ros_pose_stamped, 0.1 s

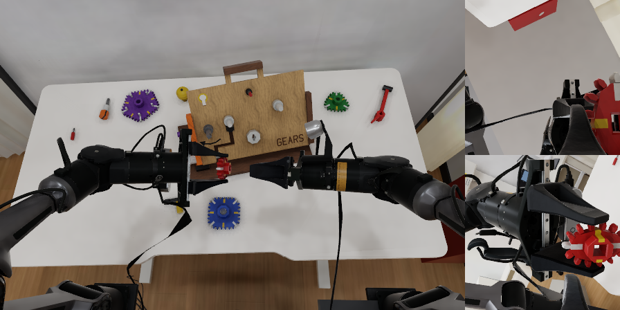R 234 -24 320, 13 97 -20, 39 -23 -89, 39. L 247 52 299, 14 -91 -38, 90 -4 42, 43. Camera 14 -10 873, 41 6 -91, 2 -100 -6
right_pose: {position: {x: 0.2340, y: -0.0235, z: 0.3199}, orientation: {x: -0.765, y: -0.114, z: -0.177, w: 0.608}}
right_gripper: {position: 0.0394}
left_pose: {position: {x: 0.2467, y: 0.0525, z: 0.2987}, orientation: {x: 0.676, y: 0.483, z: -0.254, w: 0.495}}
left_gripper: {position: 0.0430}

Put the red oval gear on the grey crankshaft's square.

right_pose: {position: {x: 0.2339, y: -0.0235, z: 0.3198}, orientation: {x: -0.765, y: -0.113, z: -0.177, w: 0.608}}
right_gripper: {position: 0.0403}
left_pose: {position: {x: 0.2419, y: 0.0481, z: 0.3089}, orientation: {x: 0.673, y: 0.472, z: -0.263, w: 0.506}}
left_gripper: {position: 0.0000}
